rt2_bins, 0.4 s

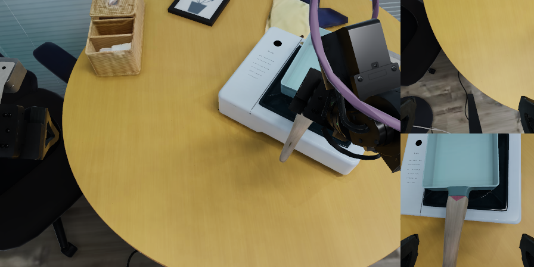R 375 -171 254, 61 -14 -78, -39 -91 -15, 89. L 271 309 290, 43 -2 -90, 0 -100 2, 90. Camera 56 -1 707, 49 9 -87, 10 -99 -5

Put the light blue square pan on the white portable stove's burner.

0 128 128 128 127 128 127 0 128 128 128 128 128 128 0
